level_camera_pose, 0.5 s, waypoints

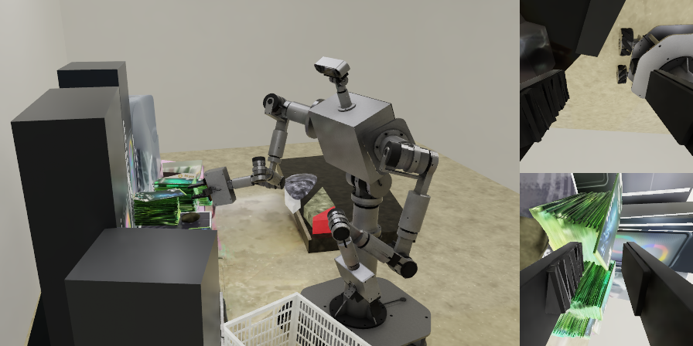R -267 744 1818, -91 29 28, -28 -96 9, 35. L 328 884 1255, 36 92 18, -43 -1 90, 72. Base. Camera 883, 0 34 94, 100 0 0
R433686705409529528472404509035 L582721564536592518457499590072 B500500500

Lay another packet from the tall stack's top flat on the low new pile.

R426692706405513527487401503023 L582721564535592517457499590072
